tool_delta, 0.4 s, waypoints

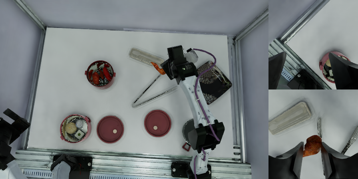R 166 881 295, 7 90 44, 60 31 -74, 37. L -490 753 2, -43 77 47, 73 0 68, 90. Camera 1009, 0 98 21, 100 0 0

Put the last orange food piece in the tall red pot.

R469445455522508469463 L500500500500500500501
